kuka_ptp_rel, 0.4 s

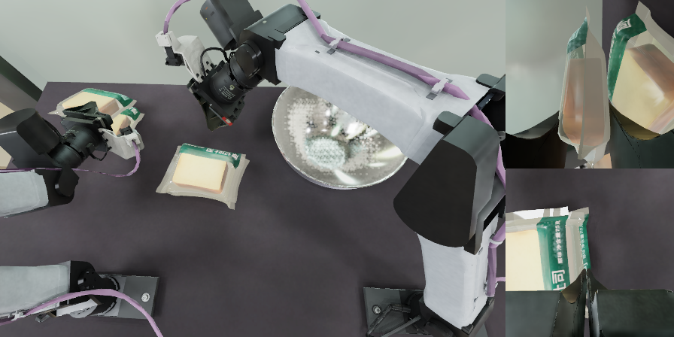R joints 43 129 117 -46 -31 -18, 332 112 130, -2 69 -72, 94 -24 -25, 0. L joints 17 90 22 44 23 100, 385 394 91, 92 -12 -37, -37 5 -93, 33. Camera 54 1 555, 39 4 -92, 4 -100 -3

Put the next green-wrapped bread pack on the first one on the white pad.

L: PTP_REL {A1 0.21, A2 3.17, A3 -0.51, A4 3.59, A5 0.37, A6 -0.04}
L: GRIP(30.9)
